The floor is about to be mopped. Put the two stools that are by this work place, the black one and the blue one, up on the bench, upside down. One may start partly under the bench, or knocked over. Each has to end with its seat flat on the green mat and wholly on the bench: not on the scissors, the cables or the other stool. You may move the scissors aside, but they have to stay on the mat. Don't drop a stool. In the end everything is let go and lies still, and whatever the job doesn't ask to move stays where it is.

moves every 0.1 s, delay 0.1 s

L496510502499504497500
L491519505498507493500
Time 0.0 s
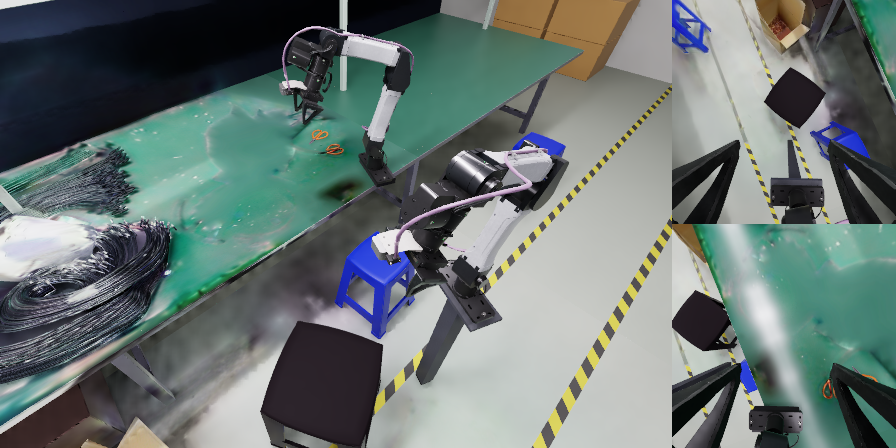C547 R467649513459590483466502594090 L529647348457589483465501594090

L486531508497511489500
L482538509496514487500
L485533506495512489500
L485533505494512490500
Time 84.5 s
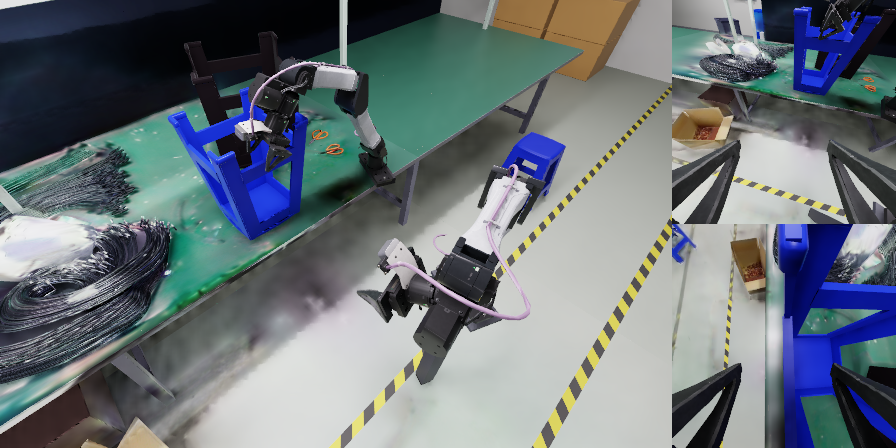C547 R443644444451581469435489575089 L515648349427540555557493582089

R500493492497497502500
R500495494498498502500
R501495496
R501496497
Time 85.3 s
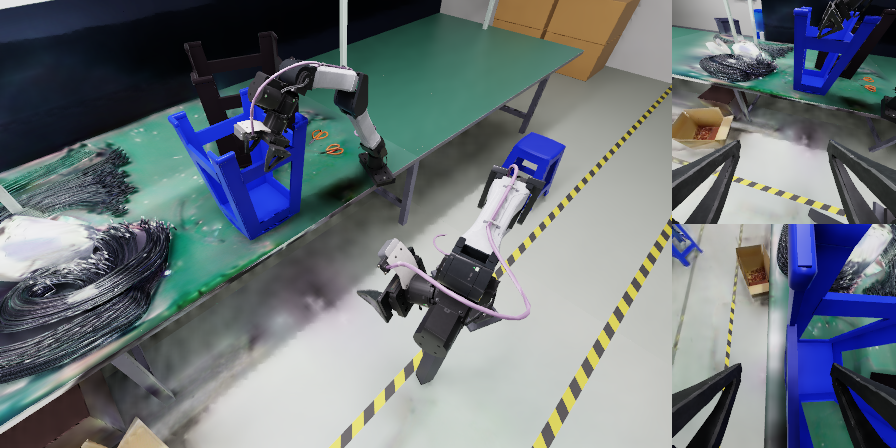C547 R442643442450580466433489574089 L515648349427540555557493582089

hold
hold
hold
hold
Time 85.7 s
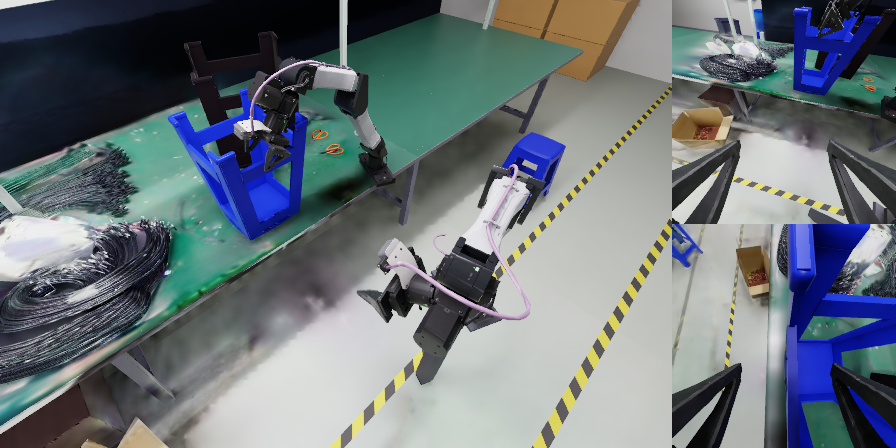C547 R442643442450580466433489574089 L515648349427540555557493582089

hold
hold
hold
hold
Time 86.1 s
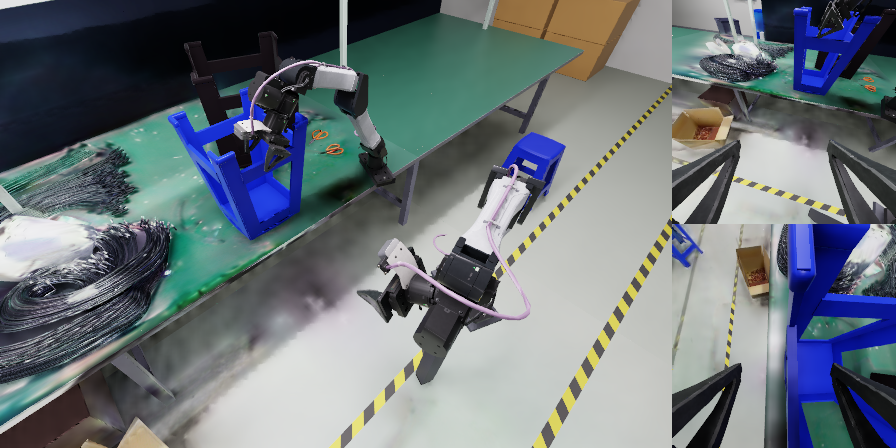C547 R442643442450580466433489574089 L515648349427540555557493582089

hold
hold
hold
hold
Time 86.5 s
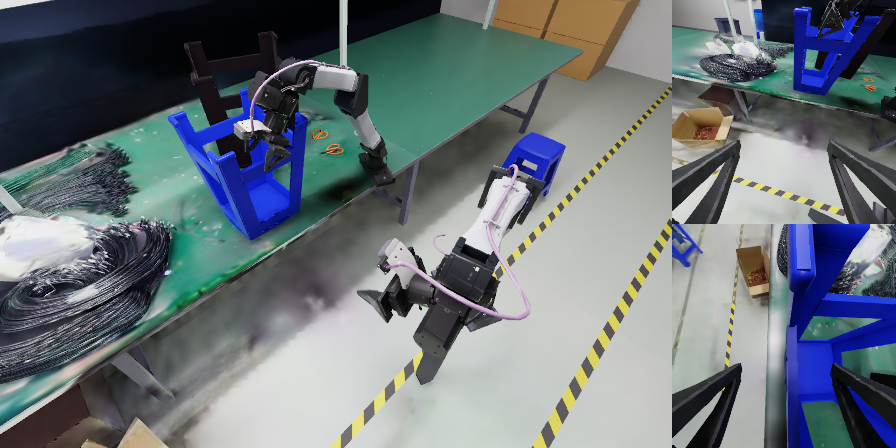C547 R442643442450580466433489574089 L515648349427540555557493582089

hold
hold
hold
hold
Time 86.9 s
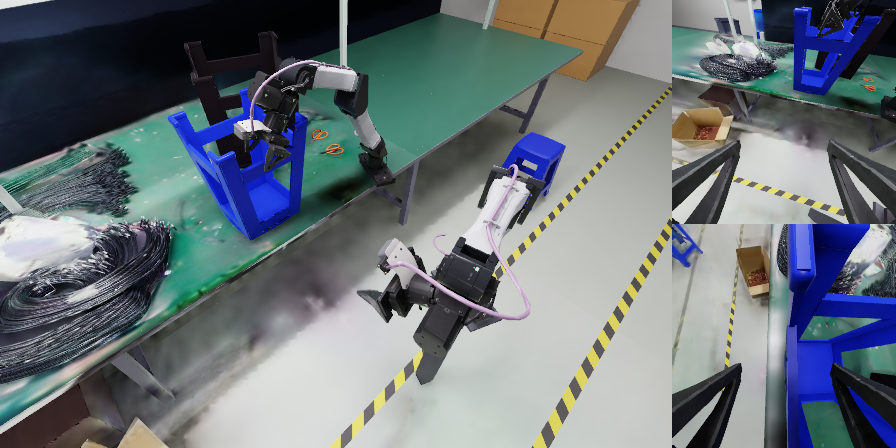C547 R442643442450579466433489574089 L515648349427540555557493582089

done
